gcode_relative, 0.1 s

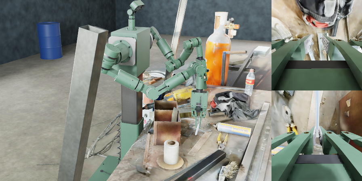R 564 -254 104, 3 0 -100, -100 -1 -3, 8. L 536 220 191, 18 9 -98, 47 -88 0, 32. Base. Camera 716 -1846 892, -31 89 -34, 95 33 0

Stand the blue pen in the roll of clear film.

T1 G91 G1 X1.2 Y-3.1 Z6.2 A1.5 B-0.4 C-0.7 S6.4
T2 G91 G1 X0.0 Y0.0 Z0.0 A0.0 B0.0 C0.0 S31.9
